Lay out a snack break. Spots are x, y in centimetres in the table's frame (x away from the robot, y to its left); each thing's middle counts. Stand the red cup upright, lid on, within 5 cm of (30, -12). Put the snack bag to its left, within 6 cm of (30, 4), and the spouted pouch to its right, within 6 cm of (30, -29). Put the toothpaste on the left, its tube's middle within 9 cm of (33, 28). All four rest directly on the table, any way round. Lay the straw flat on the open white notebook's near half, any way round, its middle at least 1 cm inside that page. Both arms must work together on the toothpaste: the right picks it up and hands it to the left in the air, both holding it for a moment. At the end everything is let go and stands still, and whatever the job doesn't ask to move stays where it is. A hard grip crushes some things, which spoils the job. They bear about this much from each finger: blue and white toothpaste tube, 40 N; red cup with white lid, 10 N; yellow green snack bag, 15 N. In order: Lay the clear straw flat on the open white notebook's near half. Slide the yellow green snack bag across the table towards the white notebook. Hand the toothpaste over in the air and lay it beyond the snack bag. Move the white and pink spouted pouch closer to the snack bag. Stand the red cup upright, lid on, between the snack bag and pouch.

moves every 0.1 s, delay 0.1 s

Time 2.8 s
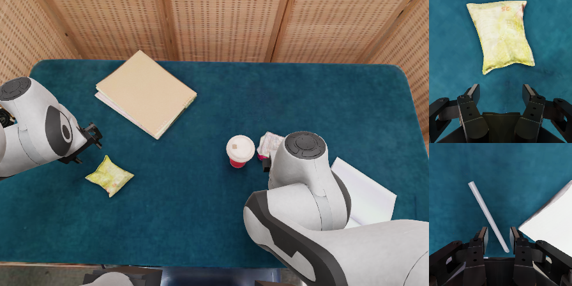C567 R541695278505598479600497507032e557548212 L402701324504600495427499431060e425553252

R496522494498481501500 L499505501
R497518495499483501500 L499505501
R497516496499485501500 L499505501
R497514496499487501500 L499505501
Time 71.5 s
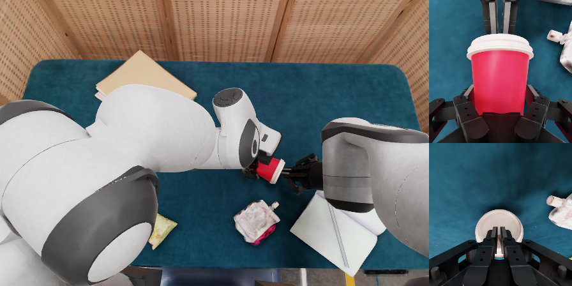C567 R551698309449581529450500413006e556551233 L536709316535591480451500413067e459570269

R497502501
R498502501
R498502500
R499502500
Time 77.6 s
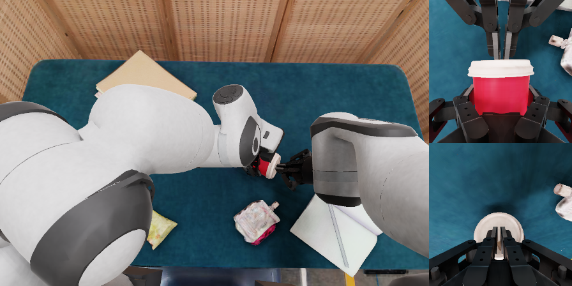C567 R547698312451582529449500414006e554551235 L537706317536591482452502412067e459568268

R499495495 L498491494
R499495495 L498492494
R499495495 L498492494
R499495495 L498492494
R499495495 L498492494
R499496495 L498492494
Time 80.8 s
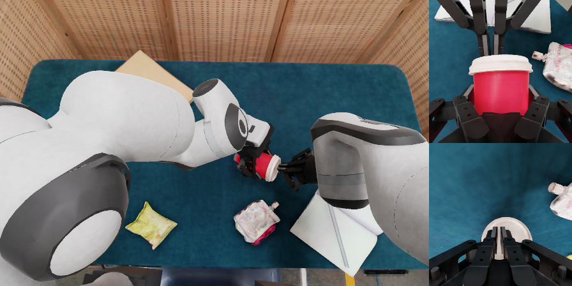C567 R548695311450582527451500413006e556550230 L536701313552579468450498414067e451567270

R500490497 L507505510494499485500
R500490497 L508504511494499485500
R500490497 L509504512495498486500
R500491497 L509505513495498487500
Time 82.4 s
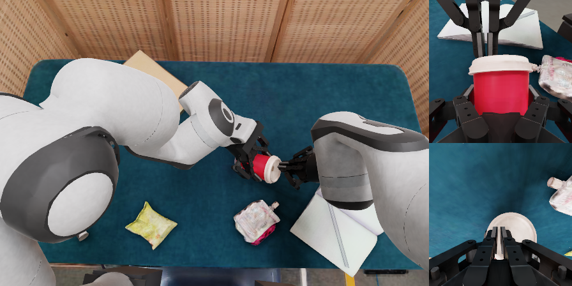C567 R548692311450582528451500413006e556549227 L537700311564565460449497414067e447571276

R500497496 L504506514500498496500
R500497497 L504506512500498497500
R500497497 L504506510500498497500
R500497497 L503505509
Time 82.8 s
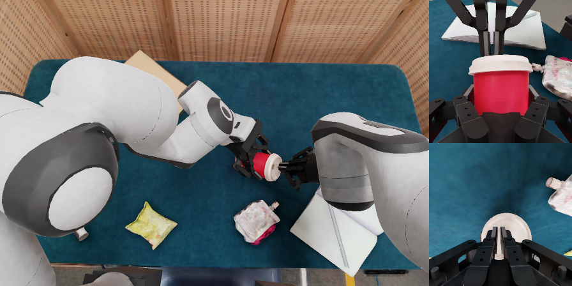C567 R548692311450582528451500413006e557549226 L538700313566564460449498414067e447572277

R500497497 L503505509
R500498498 L502504509
R501498498 L502504509
R501498498 L502504509
R500498498 L502505509
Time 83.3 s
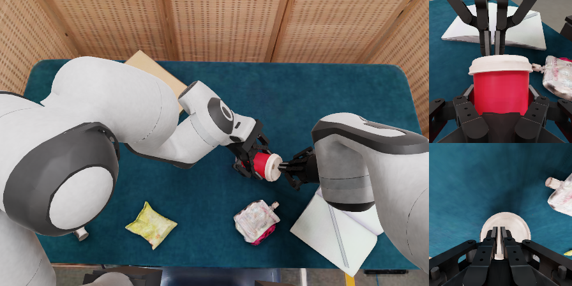C567 R548691311450582528451500413006e557549226 L538700312566564460449498414067e447572278

R500498498 L502505509
R500498499 L502505508
L502504507
L502503507
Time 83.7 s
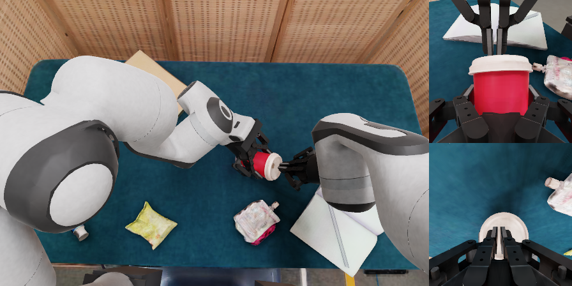C567 R548691310450582528451500413006e557549226 L538700313567563460450499414067e446572278

L502503506
L501503505
L501503504
L501503504
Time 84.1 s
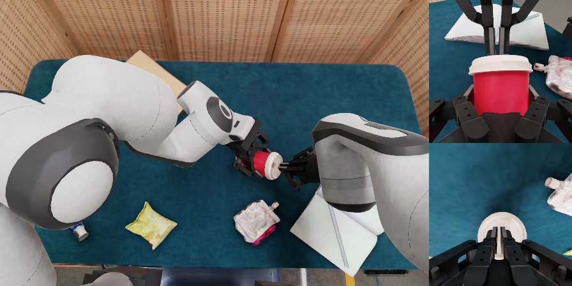C567 R548691310450582528450500413006e557549225 L538701314567563460450499413067e446573279

L501503504
L501502504
L501502504
L500502504
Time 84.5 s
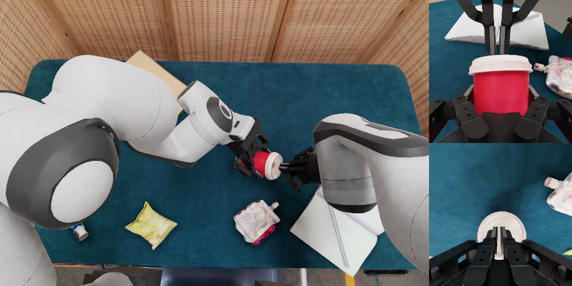C567 R548691310450582528450500413006e557549225 L538701314567563460450499413067e446573279

L500503504
R500502499 L500503504
R501503499 L500503504
R502505497 L500503504
R503508495 L500502504
R504511494 L501502503
R505514493 L501502503
R506515494 L501502502
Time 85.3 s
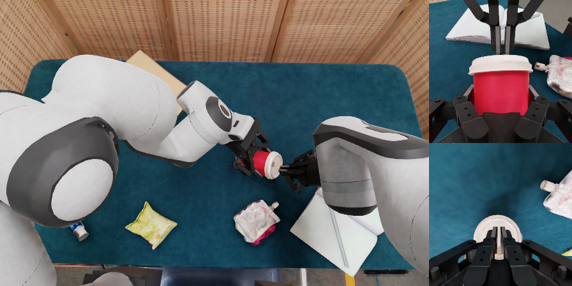C567 R548692308450582527450499413006e557549225 L538701314568562461450499413067e446573279

R506516496 L501502502
R504515499 L501501502
R502514501 L500501501
R501513503
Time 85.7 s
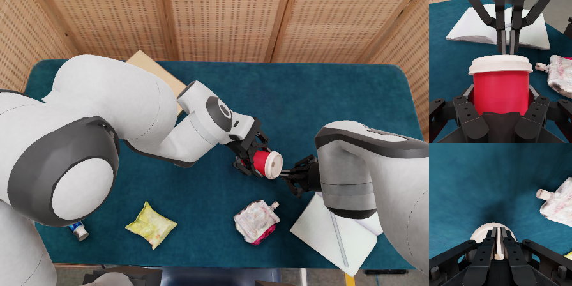C567 R549695306450582527450499413006e557549227 L538701314568562461450499413067e446573280

R500511505
R499510506
R498510508
R497510509
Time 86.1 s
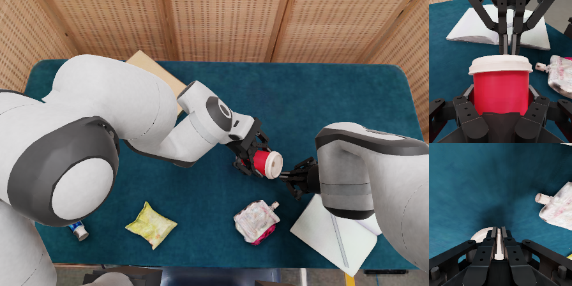C567 R549697305451583527450499413006e556550228 L538701315568562461450499413067e446573280

R496510510
R496510511
R495510511
R495510511
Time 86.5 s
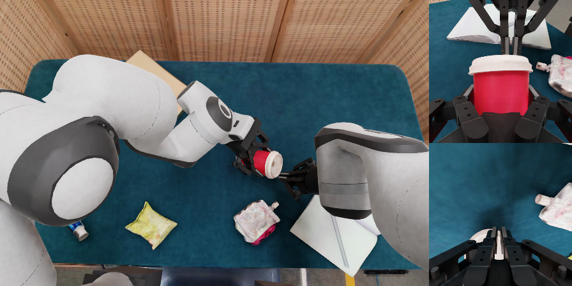C567 R549698305451582527450499413006e556550230 L538701315568562461451500413067e446574280

R495510511
R496510511
R496509511
R496508510
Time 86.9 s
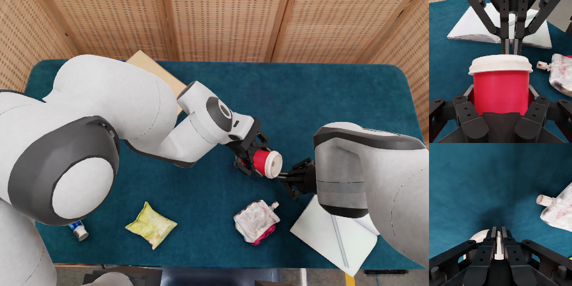C567 R548699305451582527450499414006e556550231 L538702315568563462451500413067e446574280

R496507510
R496507510
R496507510
R496507510
R496507510
R496506510
R497506510
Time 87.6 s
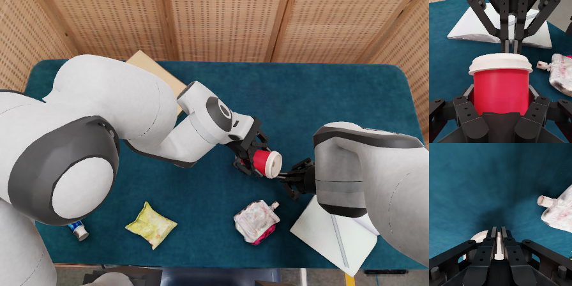C567 R548699305451582528450499413006e555551232 L538702315568563462451500413067e446574280

R497504509 L501499498
R498502508 L501499498
R498501507 L502499497
R498500506 L502499497
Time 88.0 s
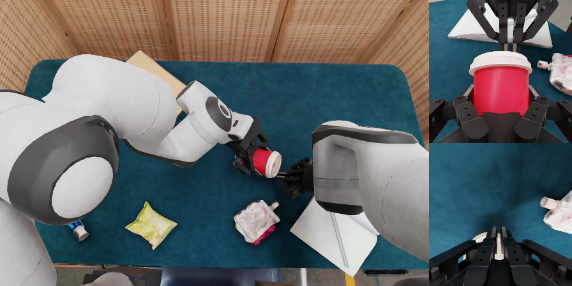C567 R548701306451583527451500413006e555551234 L538702315568563462451500413067e446574280

R498500506 L502499497
R497500506 L502499497
R497500506 L501499497
R497500506 L501499497
R497499506 L501499497
R497499506 L501499498
R499498505 L501499498
R501497504 L501499498
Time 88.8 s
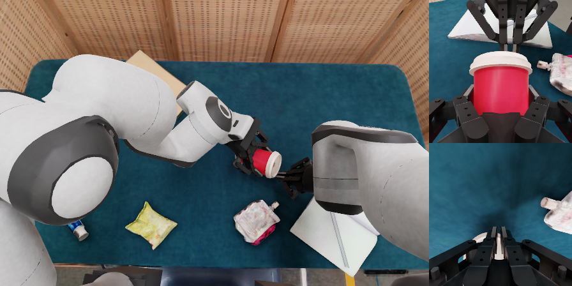C567 R548701306451583528450500413006e555551234 L538702315568563462451500413067e446574280

R505494502 L501499498
R510491499 L501499498
R513484495 L501498498
R515477492500499500494 L499498499
R513465487498500498514 L496494500499500498500
R509456482497502496500 L492490502498499496500
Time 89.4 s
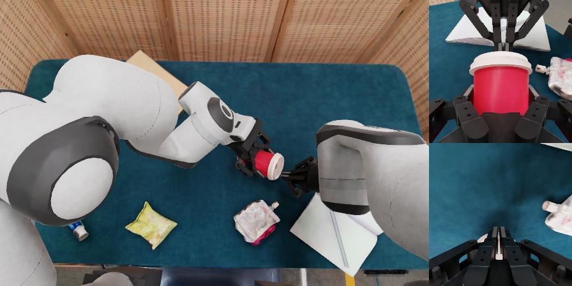C567 R551699306452583527452500413003e556551231 L540701314568561460450500414067e446574280

R505446478496503492500 L488481502496499493500
R502440476496504490494 L484473503495499490500
R498438474496504488486 L479469500494499488500
R497440472496505487487 L475469497494498487500
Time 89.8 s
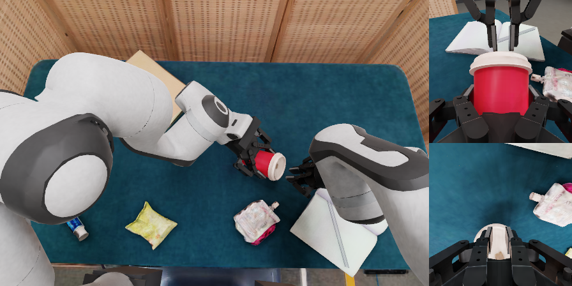C567 R552684304459589520452497412010e557549210 L539694312573552456449499414067e443573280

R489451467496505487500 L469475487494499487500
R484461463495505487500 L464481479494500488500
R477474460494505487500 L461488472494500490500
R474484459494504487500 L459492469495500491500
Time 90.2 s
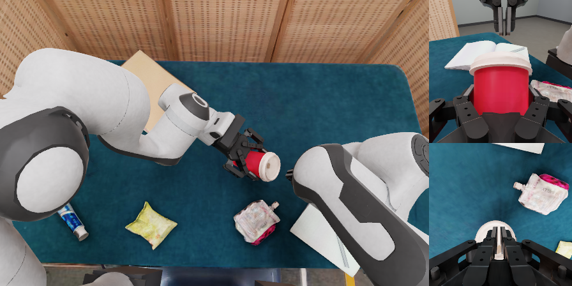C567 R547671298468593516450498413006e553550190 L533688308579538452448499414067e437571279

R482491466496504489494 L466495475497500493500
R482494467496504488514 L466495474497500494500
R480494468495504488500e483524454 L465495473496500493500
R484495472496504489500e486522461 L470495478497500495500
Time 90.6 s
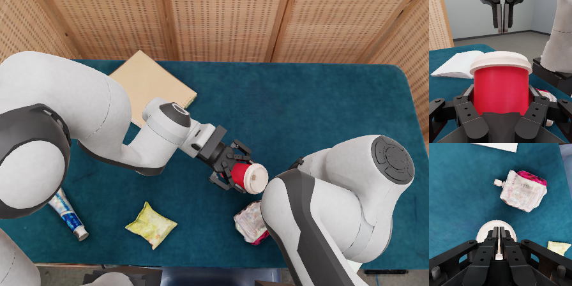C567 R535668289477597510449497414012e548556176 L523686297581526448446499416067e432569278

R481494472497504488494 L466496477497500494500
R478493471496504488486 L463496475497500494500
R482494474497504490488 L467497478497500495500
R479493474497504489500 L463500476497501495500
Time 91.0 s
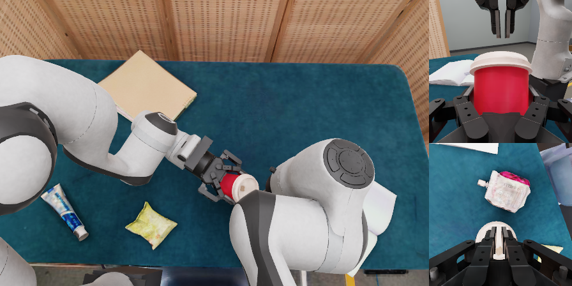C567 R528667283485599505448497415007e545559170 L517685290583518447446499416067e428569277

R476491475497504489500 L461501473497502495500
R482492480498504490500 L466502479498502496500
R480494482498503491500 L466505478498501497500
R478496482498504492494 L465507478498501497500
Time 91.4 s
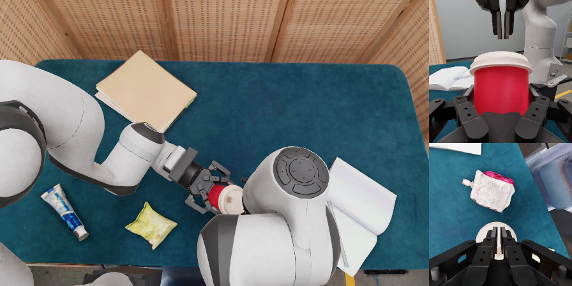C567 R518665277493600501447498415006e545562165 L509684283583510446445500416067e425569277

R475501484499504493514e495505493 L464511475498501497500
R473504486499503495500e495503497 L463513475498501497500
R481504490500503497500 L471512483498500497500
R483505491499503498494 L476511487
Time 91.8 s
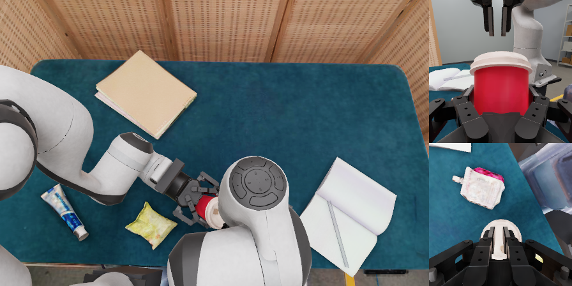C567 R510665272499600501447500415016e545563164 L501686276583507445445500417067e422569278

R484506493499503499486 L480511490
R483506493500503499488 L481510491499501499500
R488505496500503499500 L484508494
R489504498501504499500 L487507496
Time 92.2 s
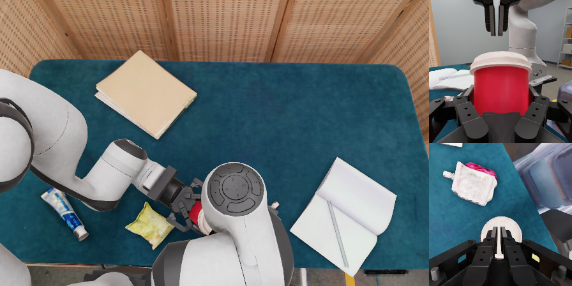C567 R504667270500600499447499415006e544562165 L498688272584504445445500416067e420571279

R491504499501504500500 L488506498
R491504500502503500500 L489506498
R492504500502503500494 L488506499
R492504500502503499514e495501499 L488506499
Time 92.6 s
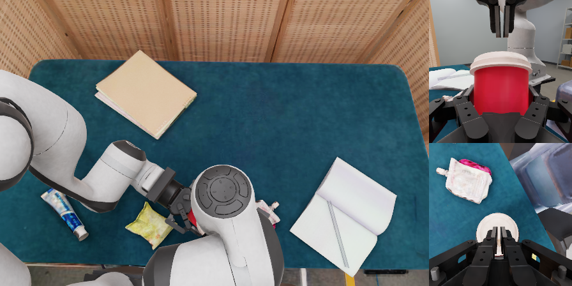C567 R501668269499600498447498415003e544561166 L497688271583504445445500416067e420571279

R492504500502503499500e494502499 L488506499
R493504501502503499500 L489506499
R497503503502504499494 L489506499
R501502505502504499486 L491505500
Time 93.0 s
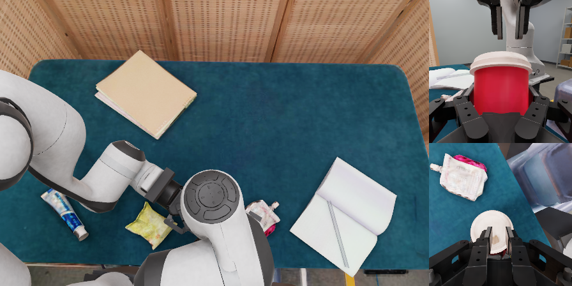C567 R498669267500600498447498415019e543561167 L496688271583504445445500417067e419571279

R503501506502504500488 L495503501
R503501507502504500500 L498502501
R504501507503504500500
R504500506503504499500 L502500502
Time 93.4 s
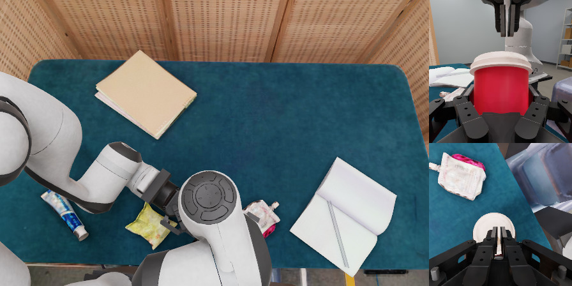C567 R497669267499600498447498415006e543561167 L494689271583504445445499416067e418572280

R504500506502503499500 L502500502
R505501506502503499494 L502500502
R505501506502503499514 L502500502
R505501506502503499500 L502500502
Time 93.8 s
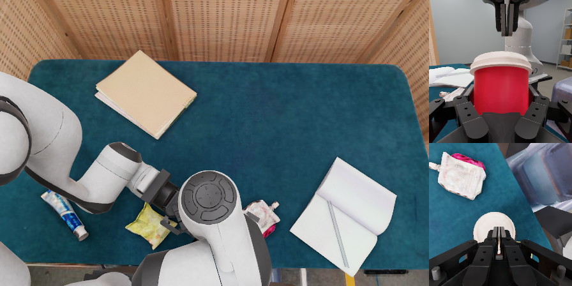C567 R497669267499600498447498415004e543561167 L494689271583504445445499416067e418572280

R505500506502503499500 L502500502
R505500506502503499494 L502500502
R505500505502503499486 L502500502
R504500505502503499488 L502500501
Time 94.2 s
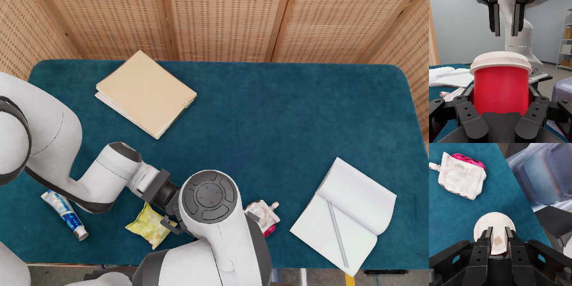C567 R497669267499600498447498415013e543561167 L494689271584504445445500416067e418572280

R504500505502503499500
R504500505502503499500
R504500504502503499500
R504501504502502499500
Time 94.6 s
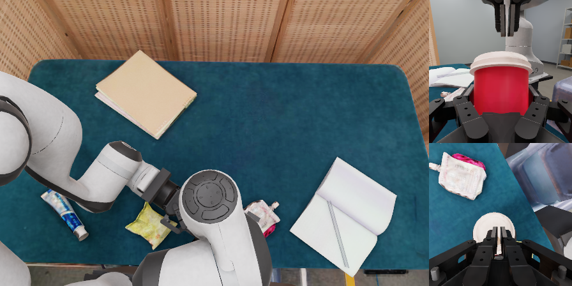C567 R497669267499600498446498416006e543561167 L494689271583504445445500417067e418572280

R504501504
R504501503
R504501503
R504501503
R504501503
R504501502
R504501502
R504501502
R503500502
R503502502
R503503502
R502506503
